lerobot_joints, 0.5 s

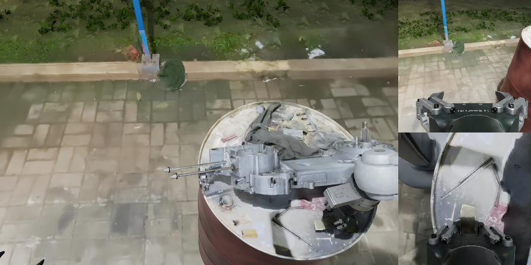R joints -79 -42 23 133 45 -25 -44, 256 -324 41, 0 0 -100, 100 2 0, 28. L joints 142 -52 -112 -121 -53 35 51, 303 463 140, 74 -31 -59, -38 -93 2, 102. Camera 82 87 834, 57 -12 -81, -20 -98 0
{"right_j1.pos": -78.8, "right_j2.pos": -42.0, "right_j3.pos": 23.2, "right_j4.pos": 133.2, "right_j5.pos": 44.7, "right_j6.pos": -25.3, "right_j7.pos": -43.5, "right_grip.pos": 28, "left_j1.pos": 142.4, "left_j2.pos": -52.0, "left_j3.pos": -112.2, "left_j4.pos": -120.7, "left_j5.pos": -52.8, "left_j6.pos": 34.8, "left_j7.pos": 51.4, "left_grip.pos": 100}

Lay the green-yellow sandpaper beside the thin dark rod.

{"right_j1.pos": -83.0, "right_j2.pos": -44.0, "right_j3.pos": 22.6, "right_j4.pos": 133.0, "right_j5.pos": 46.9, "right_j6.pos": -24.5, "right_j7.pos": -37.9, "right_grip.pos": 0, "left_j1.pos": 142.4, "left_j2.pos": -52.0, "left_j3.pos": -112.2, "left_j4.pos": -120.7, "left_j5.pos": -52.8, "left_j6.pos": 34.8, "left_j7.pos": 51.4, "left_grip.pos": 100}
